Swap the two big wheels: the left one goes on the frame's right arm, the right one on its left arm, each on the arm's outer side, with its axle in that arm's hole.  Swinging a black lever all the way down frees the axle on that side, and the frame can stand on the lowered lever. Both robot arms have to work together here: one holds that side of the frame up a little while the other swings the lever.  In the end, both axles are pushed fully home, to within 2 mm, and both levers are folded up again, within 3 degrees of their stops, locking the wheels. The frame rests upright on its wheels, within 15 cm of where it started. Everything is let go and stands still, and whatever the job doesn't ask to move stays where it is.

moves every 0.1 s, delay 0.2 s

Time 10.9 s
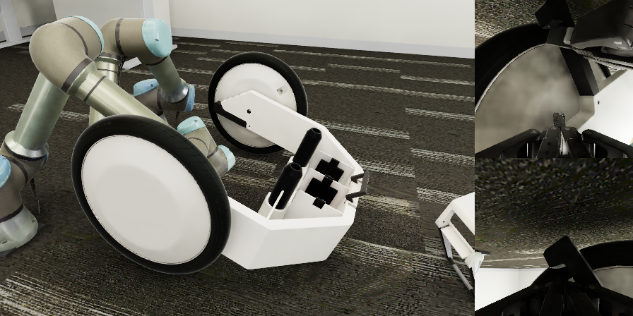C529 R438658432433534434570500428000 L440629432529516406596499529000

R513504494 L502490500
R514503494 L502490500
R513502494 L502490500
R512501494 L502490501
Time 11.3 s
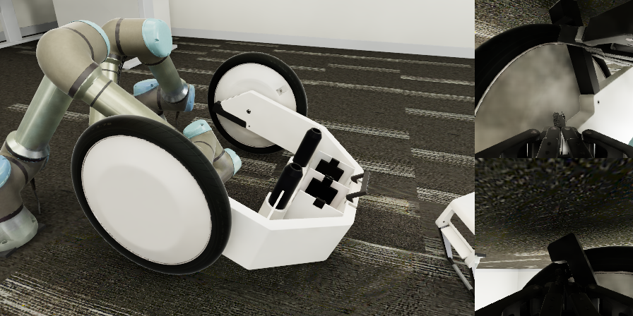C529 R442660430433534434570500428000 L440629432529515406596500529000

R512500495 L502490501
R512498495 L502490501
R510497495 L502491501
R505496497 L502491501
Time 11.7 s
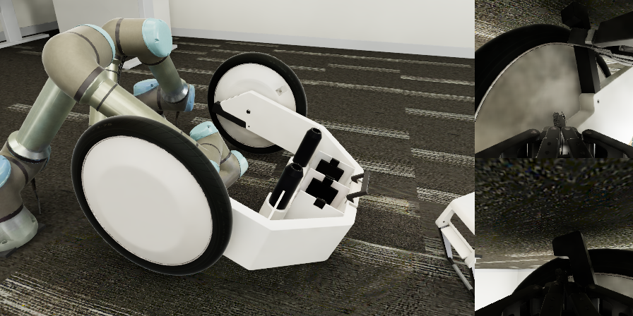C529 R447660428433534435570500428000 L440629432529515406596500529000

R501495499 L502491501
R495496502 L501493500
R492497504 L501495500
R492498505 L500496500
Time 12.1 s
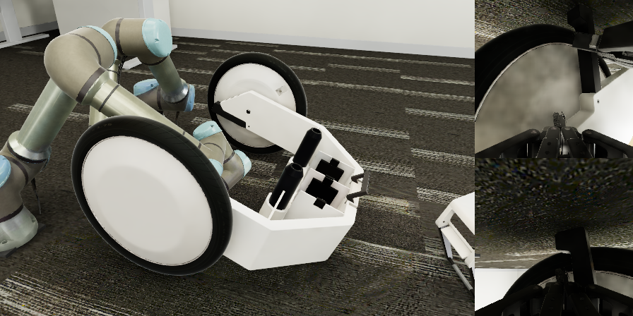C529 R449659427433534434570500428000 L440629432529515406596500529000

R496500505 L500497499
R500500505 L500498499
R501501504 L501497499
R501501504 L501497500
